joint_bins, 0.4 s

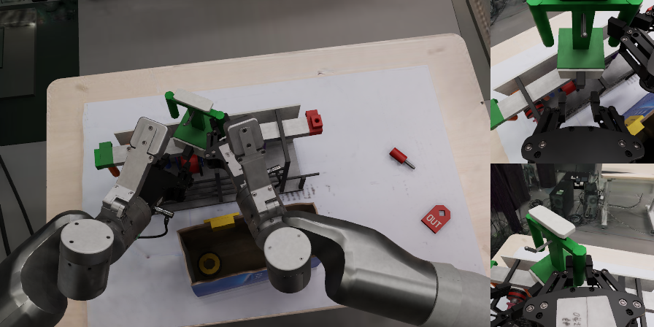R joints 46 34 -66 -117 69 20 -60, 522 -23 292, 93 25 -27, 26 -96 0, 14. L joints -43 41 48 -120 -95 53 50, 477 60 257, 67 -38 -64, -50 -87 0, 29. Camera 175 -16 1030, 35 -5 -93, -13 -99 0

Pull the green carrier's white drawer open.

123 126 132 128 124 132 129 0 123 131 134 128 125 123 127 110
